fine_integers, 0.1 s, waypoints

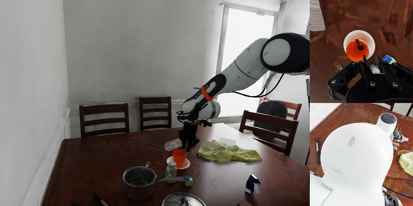R 590 -268 143, 12 -4 -99, -96 27 -13, 30. Camera 182 570 602, 59 -77 -22, -79 -62 5
58955,-26794,14272,-18530,24373,-1588,3015

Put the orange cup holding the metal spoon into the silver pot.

58972,-26839,13403,-18540,24382,-1575,3036
